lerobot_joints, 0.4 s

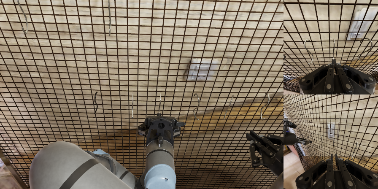R joints -104 -121 -160 69 129 -22, 369 -351 1218, 79 46 -41, 50 -86 0, 12. L joints -130 -124 -129 31 118 -24, 454 -87 1159, 81 -7 -58, -6 -100 3, 4. Camera 9 10 2234, 44 -4 -90, -2 -100 3
{"right_j1.pos": -103.8, "right_j2.pos": -121.0, "right_j3.pos": -160.3, "right_j4.pos": 69.2, "right_j5.pos": 129.4, "right_j6.pos": -22.0, "right_grip.pos": 14, "left_j1.pos": -129.6, "left_j2.pos": -123.6, "left_j3.pos": -129.2, "left_j4.pos": 31.5, "left_j5.pos": 117.5, "left_j6.pos": -24.3, "left_grip.pos": 4}

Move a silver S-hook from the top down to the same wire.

{"right_j1.pos": -103.8, "right_j2.pos": -121.0, "right_j3.pos": -160.3, "right_j4.pos": 69.2, "right_j5.pos": 129.4, "right_j6.pos": -22.0, "right_grip.pos": 14, "left_j1.pos": -130.5, "left_j2.pos": -121.7, "left_j3.pos": -130.5, "left_j4.pos": 30.6, "left_j5.pos": 118.2, "left_j6.pos": -25.1, "left_grip.pos": 23}
